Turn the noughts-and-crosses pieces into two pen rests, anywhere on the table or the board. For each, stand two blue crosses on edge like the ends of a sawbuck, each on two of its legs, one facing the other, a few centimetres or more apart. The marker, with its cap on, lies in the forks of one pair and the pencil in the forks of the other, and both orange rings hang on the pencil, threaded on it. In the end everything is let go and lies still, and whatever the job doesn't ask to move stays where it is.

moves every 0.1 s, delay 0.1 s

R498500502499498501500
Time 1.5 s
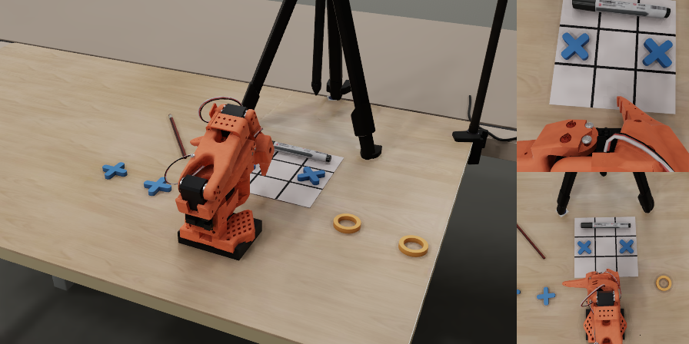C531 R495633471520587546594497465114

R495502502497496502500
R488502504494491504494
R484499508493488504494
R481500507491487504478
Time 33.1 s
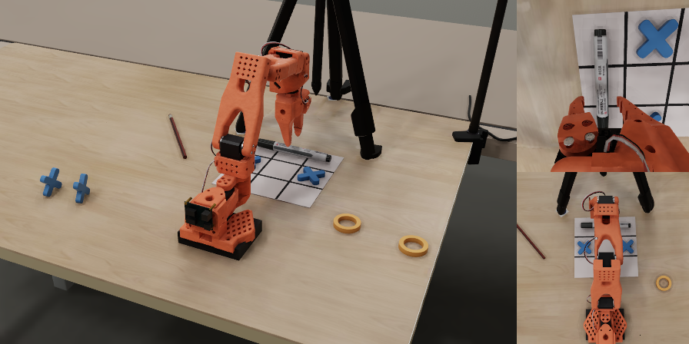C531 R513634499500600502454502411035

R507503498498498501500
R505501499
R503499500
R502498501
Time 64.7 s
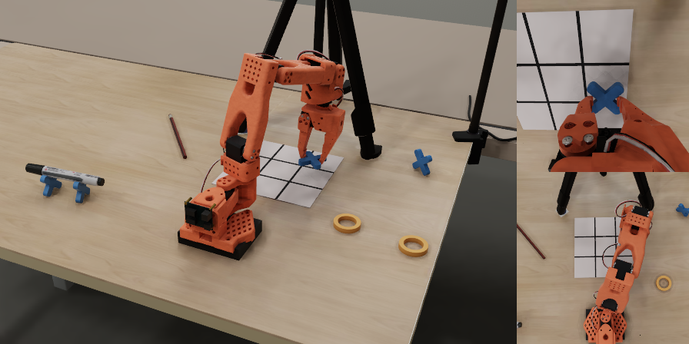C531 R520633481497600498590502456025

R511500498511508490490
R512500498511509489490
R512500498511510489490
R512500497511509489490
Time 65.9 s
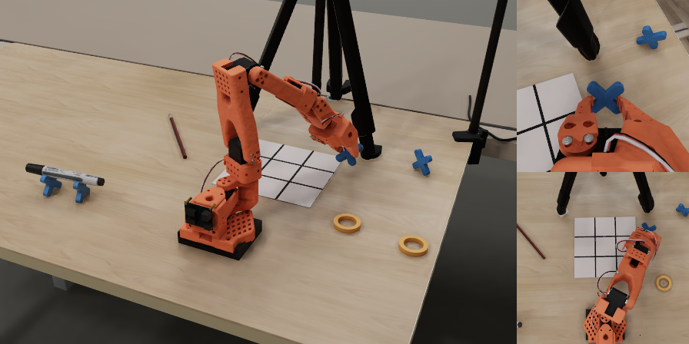C531 R537629481555574539567490426025

R511500494511508489490
R511501494511508489490
R511504492511508491490
R511504492510508491490
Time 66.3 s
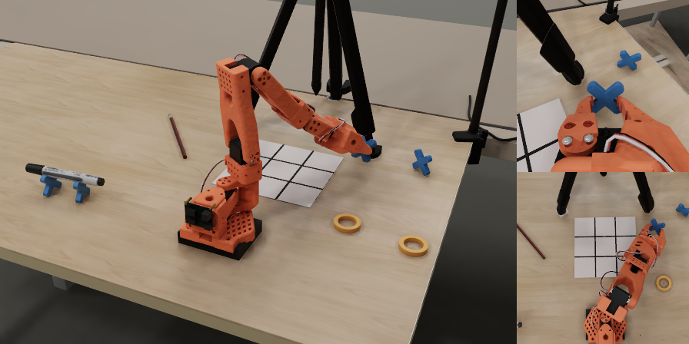C531 R542627480573552545557492418025

R511505491510507490490
R511504491510507490490
R510507491510507491490
R510508492511506489490
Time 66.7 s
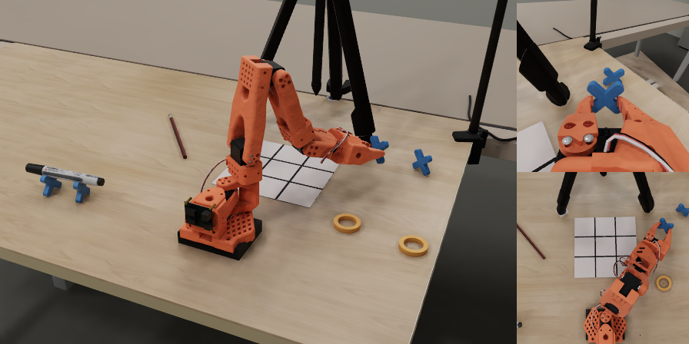C531 R547627478584530545549496413025

R507515494507504493490
R506516497505503496490
R504514499504502497490
R504512498503502497490
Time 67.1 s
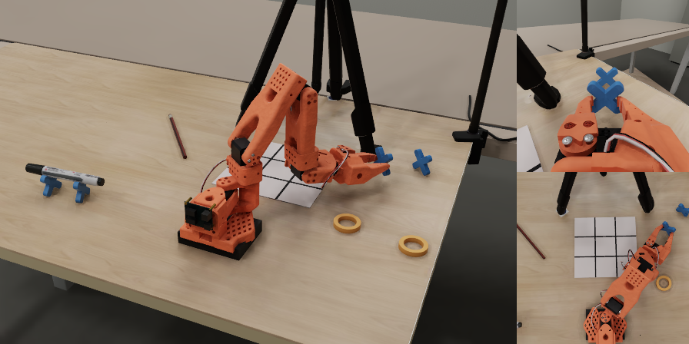C531 R549632477588517545546498411025

R503510498503502497490
R502507497
R501507497
R501507497
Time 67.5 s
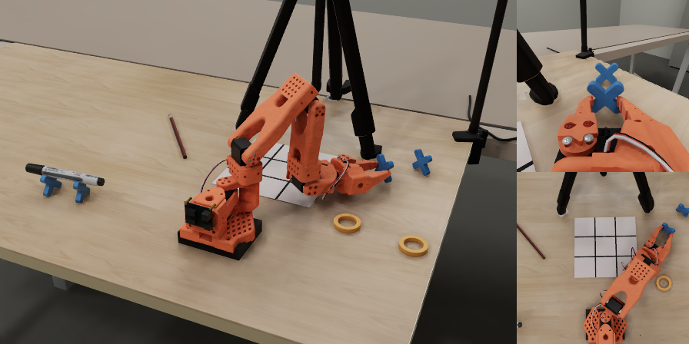C531 R550635477588514545545499411025

R501509497
R500507497
R500504496
R500504496
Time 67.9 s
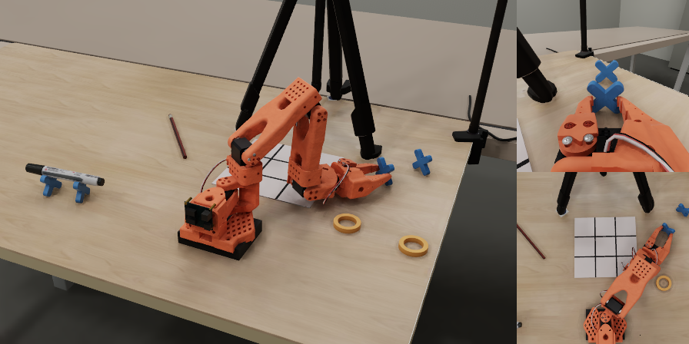C531 R551636478589512545545499411025

R500504496
R499504497
R500504496
R499504497
R500502498
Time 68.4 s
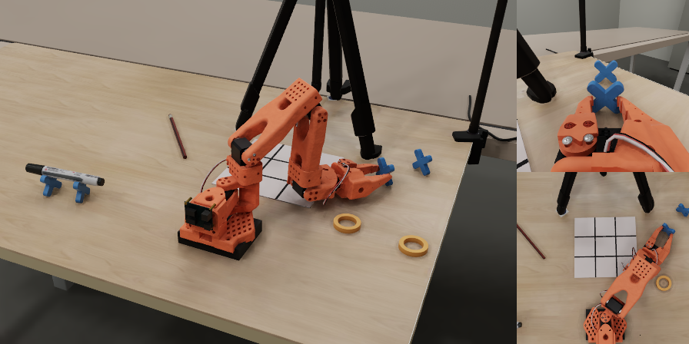C531 R551636477589512544545499411025

R500502498
R499502499
hold
hold
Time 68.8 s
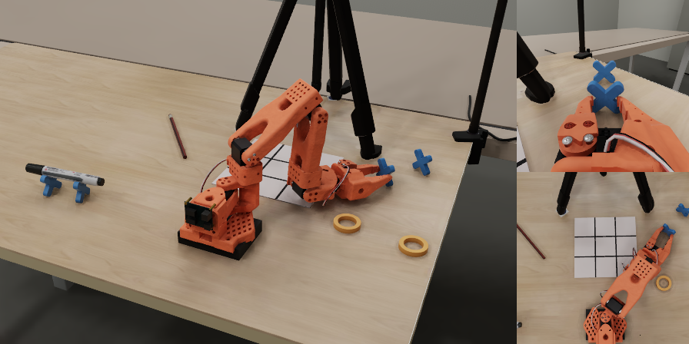C531 R551636477589511544544500410025

hold
R500500500501500500514
R500500500500500500509
R501500499500501500520
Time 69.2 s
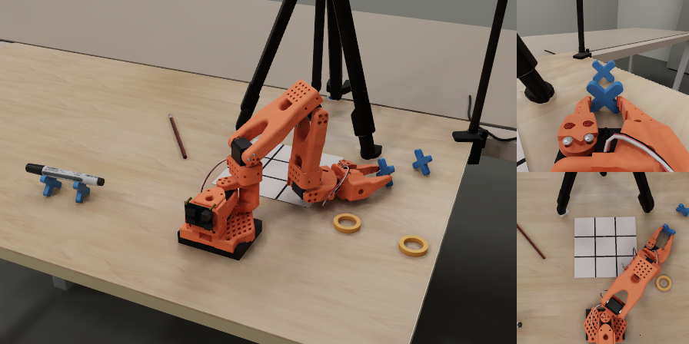C531 R551636477589511544544500410034

R502499497500501500514
R503499495500502499509
R504498495500502499500
R499498496
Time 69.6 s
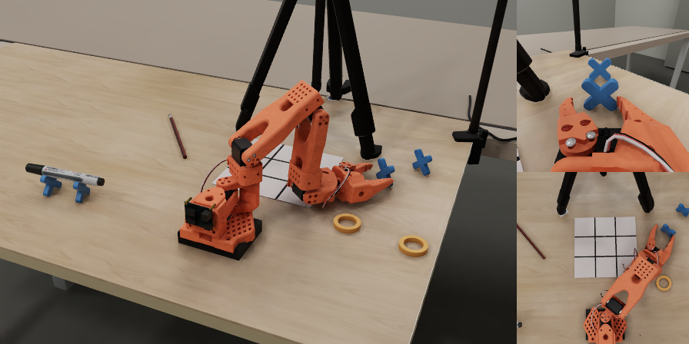C531 R551637475590512541542500409047

R495497496
R487493500500498500500
R478491502499495503500
R477488514498490504500
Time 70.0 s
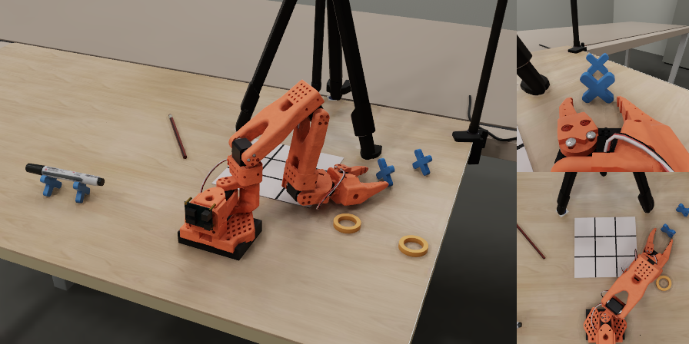C531 R546637473589517542543500410047

R477487526498486505500
R484489522500489503500
R483492521499488503500
R477493526496485506500
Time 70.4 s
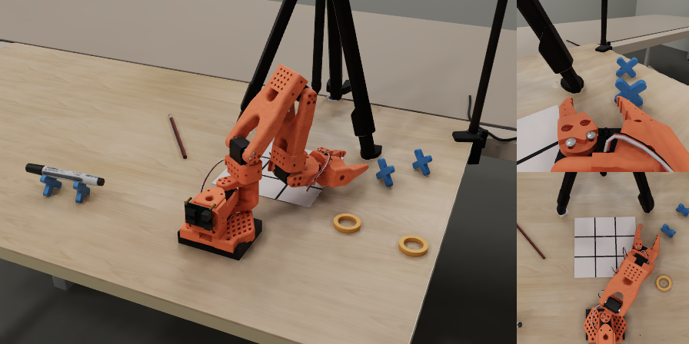C531 R539633482580523556557501418047

R483493520498489504500
R482493519499489503491
R474496523496486506491
R481494518498489503494
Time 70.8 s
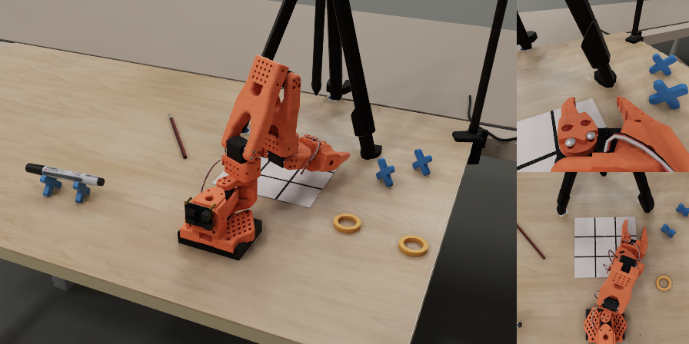C531 R530632492565534567571502430040

R480494516498489502494
R472496520495486504495
R479495516498489503500
R479495514498489502494
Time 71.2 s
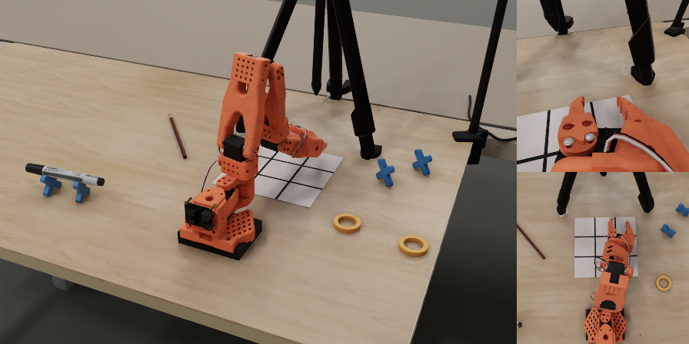C531 R522632498552542574581503441035

R471496517495486504495
R478494514498489502500
R477494513498489501500
R469495514495486503500
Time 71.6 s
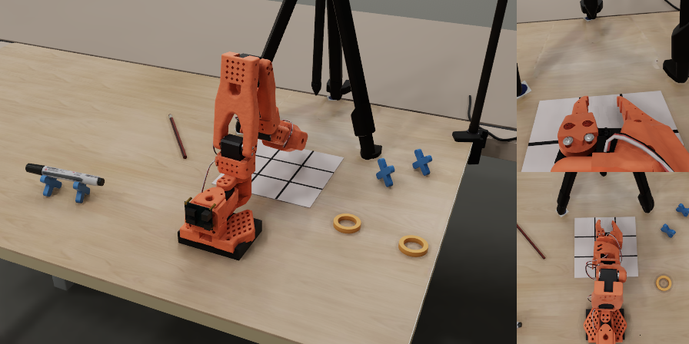C531 R512634502537554576589503454030

R476493513498489502500
R476493511499489501495
R468494511496486502495
R475493510498489501500
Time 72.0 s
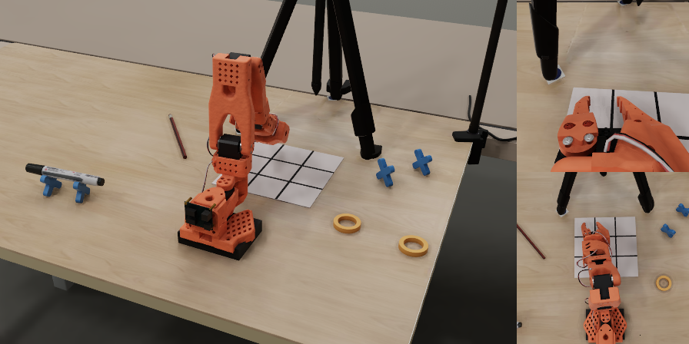C531 R500634506520563575596504471026

R475493508498489501500
R467495507495486502500
R474493507498489501500
R474493506498489501500
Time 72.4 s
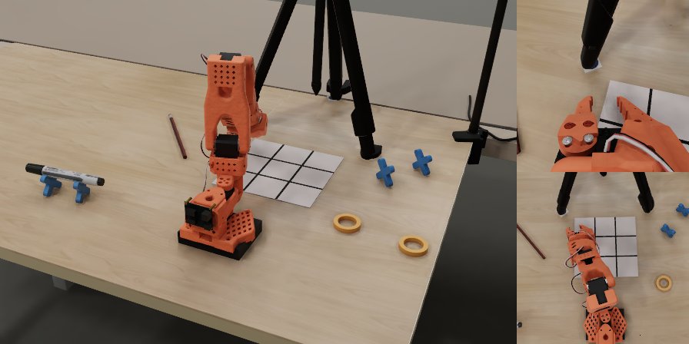C531 R490634508508569572599504485026

R466495505495486501500
R473494506497489500500
R474495506497490500500
R466497506494487500500
